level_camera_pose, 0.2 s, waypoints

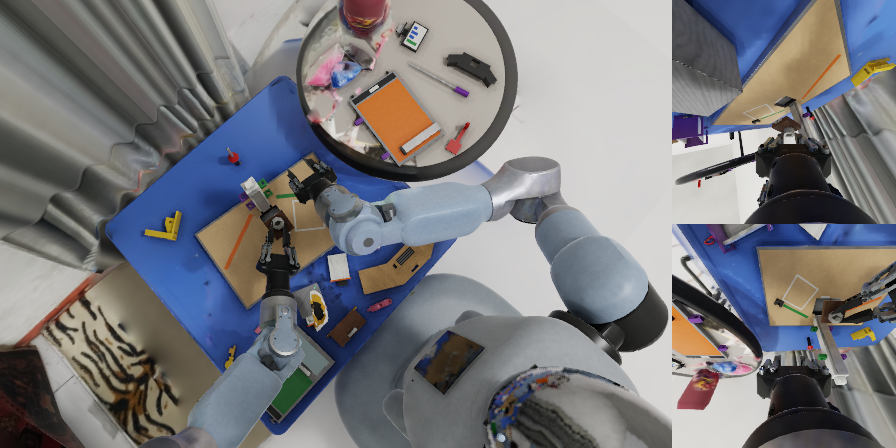R -80 1128 302, -41 71 57, -81 0 -59, 39. L -127 1190 179, -6 42 91, -95 -31 8, 26. Camera 1304, 0 99 15, 100 0 0
R480782325459571557419500441039 L468798295494542591405469508026

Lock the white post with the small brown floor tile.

L466800297494540592406468508000
